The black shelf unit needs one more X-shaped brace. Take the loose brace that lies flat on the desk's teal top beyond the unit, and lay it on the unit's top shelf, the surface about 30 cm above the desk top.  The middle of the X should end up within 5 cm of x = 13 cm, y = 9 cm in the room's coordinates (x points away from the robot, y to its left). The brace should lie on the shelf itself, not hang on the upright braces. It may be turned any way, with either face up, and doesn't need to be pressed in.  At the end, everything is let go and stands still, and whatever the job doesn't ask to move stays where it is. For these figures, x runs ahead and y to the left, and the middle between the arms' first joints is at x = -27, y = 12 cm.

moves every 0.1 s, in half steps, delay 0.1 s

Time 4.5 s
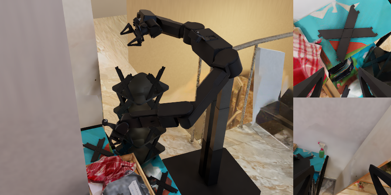C534 R466701692412532466457471585099e495695777 L452806593455588511521498598059e543734568

L497530503
L497528503
L499522502
L504518501
L506516502
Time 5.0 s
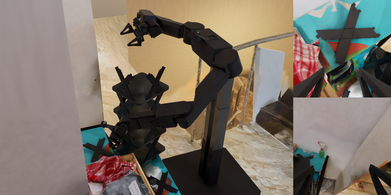C534 R466701692412532466457471585099e495695777 L450809594455588511521498598059e541735570

L506516502
L506516502
L504514501
L503510503
L501504503
hold
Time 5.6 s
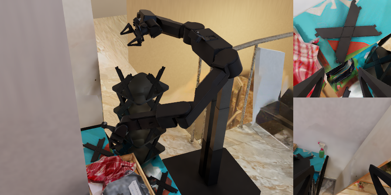C534 R466701692412532466457471585099e495695777 L451811594456589511521499598059e541736571

hold
L492510504499496502513
L485520505501492504513
L476536513501488504508
L471544511501484504500
